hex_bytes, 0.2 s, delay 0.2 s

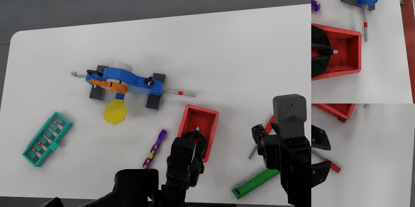R 134 737 114, -4 87 49, 100 0 8, 23. L -46 822 108, 20 70 68, 96 0 -28, 12. Camera 862, -19 95 24, 98 20 0

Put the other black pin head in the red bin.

800800800800800800BE27F47FB8047F67FC809B87
